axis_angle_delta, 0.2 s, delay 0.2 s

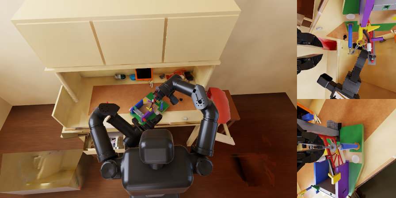R 566 -57 161, 28 30 -91, -70 72 2, 7. L 391 -69 166, 67 -72 -14, 10 -10 99, 16. Camera -165 36 1249, 55 -2 -83, -5 -100 -1

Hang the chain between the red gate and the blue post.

right position: 0.1 -0.2 -0.1; rotation: -0.58 -0.60 0.55 0.5; gripper: 0.0
left position: 0.0 0.0 0.0; gripper: 1.8
